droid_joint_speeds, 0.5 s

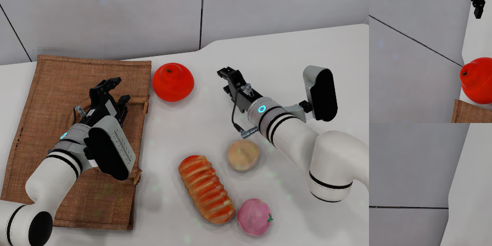R joints 37 111 -132 -65 -21 31 156, 536 -87 94, 82 22 -53, -47 -29 -84, 34. L joints -36 -97 150 54 -83 21 78, 536 127 113, 82 -42 -39, -53 -27 -81, 35. Camera 116 71 782, 44 -8 -89, -17 -99 0

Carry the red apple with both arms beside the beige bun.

[0.14, -0.04, 0.00, 0.19, 0.40, -0.26, 0.16, 0.45, -0.09, -0.15, -0.28, -0.07, -0.78, -0.39, 1.24, 0.45]
